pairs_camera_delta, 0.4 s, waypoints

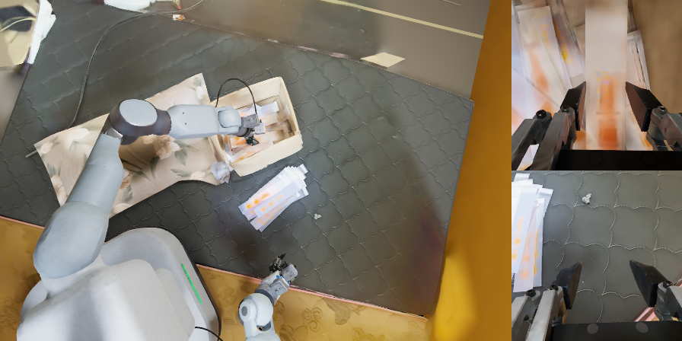R 132 353 1126, 44 -23 87, 64 76 -13, 58. L 8 -145 1295, 36 10 93, 17 97 -18, 44. Camera 1321, 0 -16 -99

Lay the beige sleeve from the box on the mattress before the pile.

R: position x=+0 y=+0 z=+0 grip=+1 | L: position x=-19 y=-33 z=-151 rotation rx=+0.7 ry=+0.4 rz=+0.0 grip=-2
